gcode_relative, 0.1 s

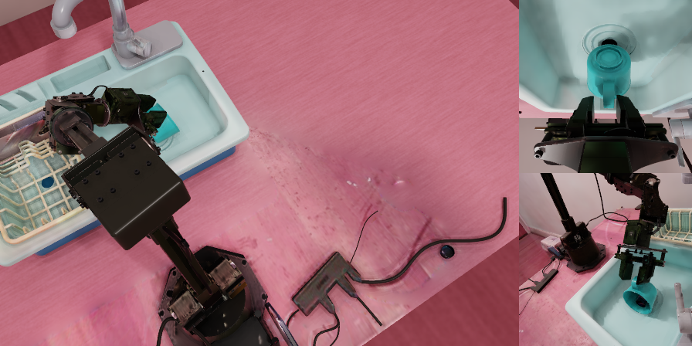R 297 -69 100, 8 -72 -69, 100 9 1, 26. Camera -123 2 723, 35 -23 -91, -55 -84 0

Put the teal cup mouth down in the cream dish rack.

G91 G1 X0.0 Y0.1 Z-0.1 A-3.9 B-0.5 C-0.1 S25.4
